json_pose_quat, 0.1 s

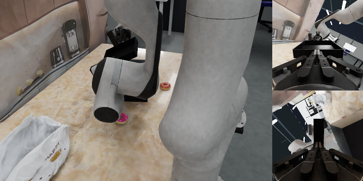R 432 -301 219, -34 94 0, -42 -15 -90, 1. L 370 -120 220, 34 -94 0, -84 -31 44, 1. Camera -3 623 631, 31 -78 -55, -93 -37 0
{"right": {"position": [0.432, -0.301, 0.219], "rotation": [0.651, -0.706, 0.039, 0.277], "gripper": 0.001}, "left": {"position": [0.370, -0.120, 0.220], "rotation": [0.526, 0.656, -0.264, 0.473], "gripper": 0.001}}

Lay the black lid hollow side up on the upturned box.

{"right": {"position": [0.412, -0.307, 0.216], "rotation": [0.674, -0.703, -0.011, 0.227], "gripper": 0.000}, "left": {"position": [0.354, -0.141, 0.216], "rotation": [0.495, 0.632, -0.319, 0.504], "gripper": 0.000}}
